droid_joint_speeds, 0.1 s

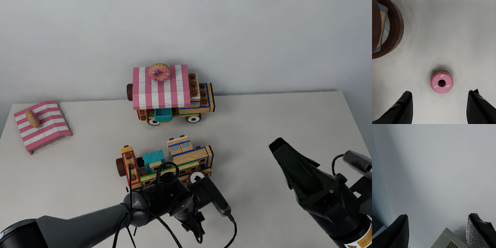R joints 43 35 -31 -2 -24 57, 182 -127 455, 66 63 41, 63 -17 -75, 45. L joints -53 103 -65 -3 44 8, 211 -3 62, 9 -17 -98, -87 -49 1, 42. Camera 14 15 800, 54 -3 -84, -5 -100 0

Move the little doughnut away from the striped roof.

[0.00, 0.00, 0.00, 0.00, 0.00, 0.00, 0.54, 0.00, -0.01, 0.01, 0.00, 0.00, 0.00, 0.57]
